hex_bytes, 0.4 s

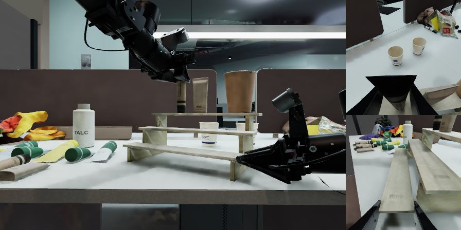R 136 77 353, -82 17 55, 56 1 83, 49. L 25 -95 559, 60 39 70, 76 0 -65, 34. Camera 116, 0 0 100, 100 0 0

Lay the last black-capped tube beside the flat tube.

8008008008008008008688307EA7968227E8807B07
